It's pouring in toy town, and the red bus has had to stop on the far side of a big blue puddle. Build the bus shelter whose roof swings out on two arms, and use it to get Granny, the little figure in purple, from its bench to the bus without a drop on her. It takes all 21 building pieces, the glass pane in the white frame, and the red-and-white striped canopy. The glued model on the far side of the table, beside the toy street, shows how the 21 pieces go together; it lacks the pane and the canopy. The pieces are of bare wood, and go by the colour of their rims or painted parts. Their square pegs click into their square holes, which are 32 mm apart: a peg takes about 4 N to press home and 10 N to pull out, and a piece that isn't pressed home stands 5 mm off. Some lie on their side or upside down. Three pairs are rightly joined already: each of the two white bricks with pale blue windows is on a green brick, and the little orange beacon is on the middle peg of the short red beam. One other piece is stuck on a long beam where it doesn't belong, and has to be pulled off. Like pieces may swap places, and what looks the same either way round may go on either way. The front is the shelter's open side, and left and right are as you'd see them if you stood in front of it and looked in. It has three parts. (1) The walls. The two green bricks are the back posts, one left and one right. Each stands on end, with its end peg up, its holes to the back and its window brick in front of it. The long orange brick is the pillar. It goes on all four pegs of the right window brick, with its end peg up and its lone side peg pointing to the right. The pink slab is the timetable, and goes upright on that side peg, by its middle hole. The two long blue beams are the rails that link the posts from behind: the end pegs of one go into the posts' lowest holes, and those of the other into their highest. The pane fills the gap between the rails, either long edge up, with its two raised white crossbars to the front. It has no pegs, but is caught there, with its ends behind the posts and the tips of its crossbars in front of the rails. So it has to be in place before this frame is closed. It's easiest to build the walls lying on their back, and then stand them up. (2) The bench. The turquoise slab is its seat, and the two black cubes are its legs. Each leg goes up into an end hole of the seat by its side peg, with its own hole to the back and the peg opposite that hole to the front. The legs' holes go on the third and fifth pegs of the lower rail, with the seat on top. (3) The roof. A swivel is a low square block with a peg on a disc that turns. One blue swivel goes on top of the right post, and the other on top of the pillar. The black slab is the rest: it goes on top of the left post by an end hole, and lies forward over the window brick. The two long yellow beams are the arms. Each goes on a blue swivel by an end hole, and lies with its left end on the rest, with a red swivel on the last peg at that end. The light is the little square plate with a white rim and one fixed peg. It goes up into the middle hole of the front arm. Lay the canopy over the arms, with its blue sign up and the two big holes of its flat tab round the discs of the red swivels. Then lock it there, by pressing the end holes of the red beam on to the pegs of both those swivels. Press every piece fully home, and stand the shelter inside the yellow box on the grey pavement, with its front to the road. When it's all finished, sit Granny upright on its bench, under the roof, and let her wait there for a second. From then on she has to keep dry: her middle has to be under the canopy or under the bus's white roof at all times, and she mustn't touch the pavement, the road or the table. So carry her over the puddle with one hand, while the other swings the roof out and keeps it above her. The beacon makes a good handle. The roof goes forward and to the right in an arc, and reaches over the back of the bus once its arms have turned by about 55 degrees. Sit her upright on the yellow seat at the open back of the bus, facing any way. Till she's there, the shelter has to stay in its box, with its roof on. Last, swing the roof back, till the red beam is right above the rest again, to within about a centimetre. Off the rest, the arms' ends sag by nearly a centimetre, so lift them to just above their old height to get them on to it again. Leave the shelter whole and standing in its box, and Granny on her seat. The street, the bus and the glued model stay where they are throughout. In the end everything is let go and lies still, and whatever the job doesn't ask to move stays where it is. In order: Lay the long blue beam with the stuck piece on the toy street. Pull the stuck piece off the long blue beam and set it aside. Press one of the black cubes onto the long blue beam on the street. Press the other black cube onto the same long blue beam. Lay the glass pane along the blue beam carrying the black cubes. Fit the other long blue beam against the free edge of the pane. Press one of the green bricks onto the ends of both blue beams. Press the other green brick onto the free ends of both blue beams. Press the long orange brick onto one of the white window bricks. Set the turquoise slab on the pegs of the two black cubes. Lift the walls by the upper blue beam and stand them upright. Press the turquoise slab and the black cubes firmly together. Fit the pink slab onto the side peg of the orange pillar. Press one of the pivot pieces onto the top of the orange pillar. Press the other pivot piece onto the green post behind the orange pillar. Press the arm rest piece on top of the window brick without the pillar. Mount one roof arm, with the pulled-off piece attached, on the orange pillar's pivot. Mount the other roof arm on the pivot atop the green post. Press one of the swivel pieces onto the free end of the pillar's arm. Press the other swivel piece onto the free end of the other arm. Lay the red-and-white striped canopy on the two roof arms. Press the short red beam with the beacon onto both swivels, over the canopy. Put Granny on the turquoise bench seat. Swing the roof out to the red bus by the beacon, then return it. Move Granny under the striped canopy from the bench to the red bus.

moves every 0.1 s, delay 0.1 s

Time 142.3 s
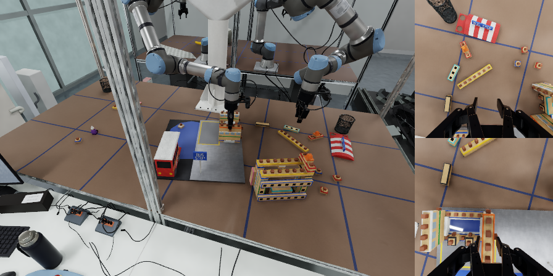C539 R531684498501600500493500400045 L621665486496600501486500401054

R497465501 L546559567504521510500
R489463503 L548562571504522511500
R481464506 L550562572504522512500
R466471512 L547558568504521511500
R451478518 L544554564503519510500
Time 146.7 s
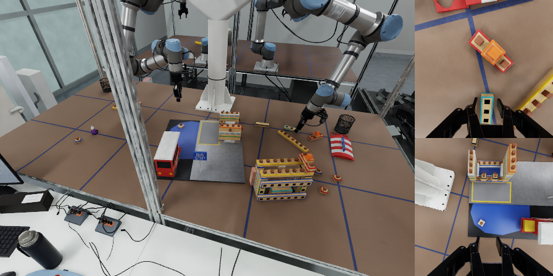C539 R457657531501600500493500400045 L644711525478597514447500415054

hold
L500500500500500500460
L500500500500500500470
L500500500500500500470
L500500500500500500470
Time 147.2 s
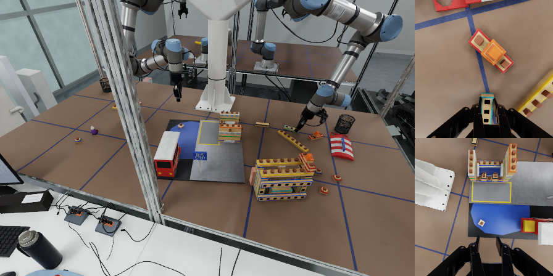C539 R457657531501600500493500400045 L644711525477596514447500415031

R503500499501502499492 L500493500
R506500498502504498492 L499486500
R514500494505510496492 L493476500499500501490
R520500490508515495490 L488468500497500501490
R528500485512521493500 L474465499494500503490
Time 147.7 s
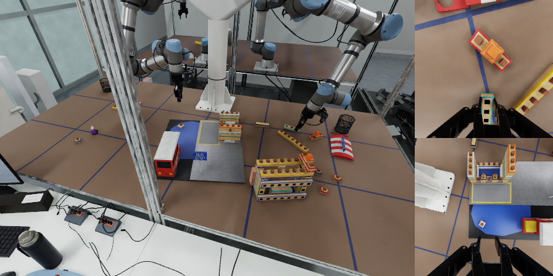C539 R459658530503600502489502401038 L643708525477596514447499415031

R535500482515526491500 L461464498492500504490
R539500480516528490500 L442461497488501506490
R540499480516529490500 L427458497485501508490
R536499482514526491500 L415454497483501509490
R531499484513523492500 L407451497481501510490
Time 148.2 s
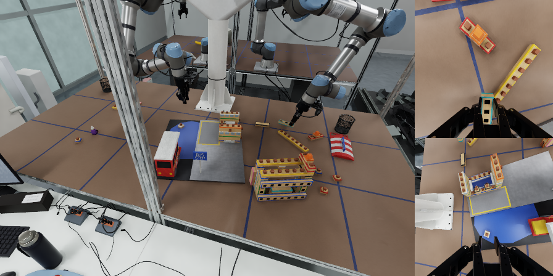C539 R469658526514598514466518408035 L630698524472596504447488416031

R524499487510518494500 L403449497480501511490
R518499489508514495500 L401447497480501511490
R512498492505509497500 L400446496480501511490
R507498495503505498500 L398446496480501511490
R503498496501503499500 L397447496480501512490
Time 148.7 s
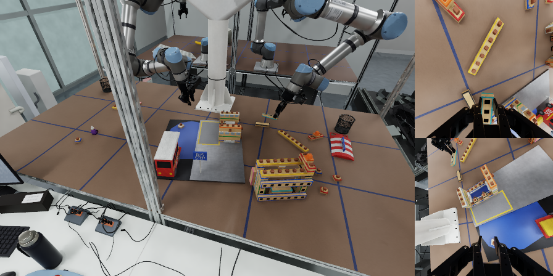C539 R476658522523595521451530418035 L601683523462591486448466422031

R501499498 L397448497479501512490
R500499498 L395455497479502512490
R500499498 L393461497478502512490
L391472497478502512490
L389482496478501512490
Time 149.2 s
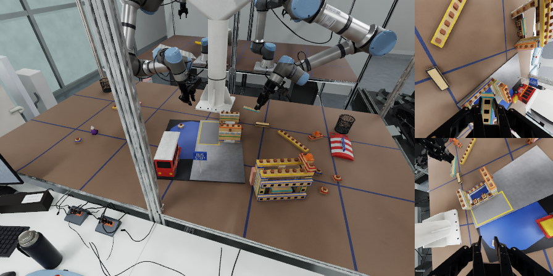C539 R477658522524595521450531419035 L569670522450580468453444432031

L388491496477501512490
L388499496477501512490
L387502496477501512490
L387504497477501512490
L388505497477501512490
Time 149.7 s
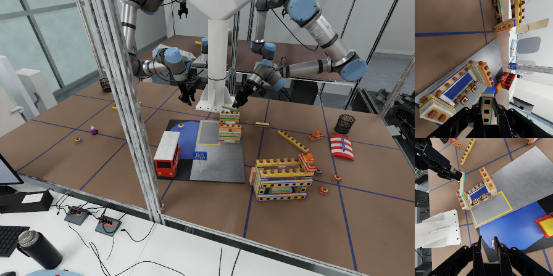C539 R477658521524595521450530419035 L536667521440563451461424449031

L389505497478501512490
L397505497479501511490
L405504497481501510490
L419504497483501509490
L431503498486501507490
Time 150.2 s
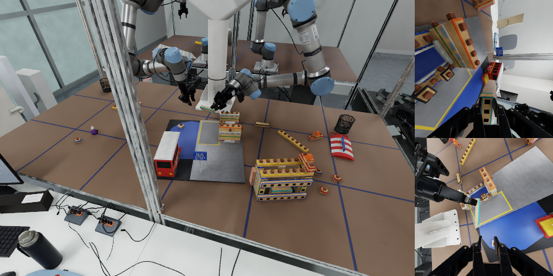C539 R477658521524595521450530419035 L503669521432543440471410468031

L448502498489501506490
L461502498492500504490
L475501497494500503490
L485500498496500501490
L493500498
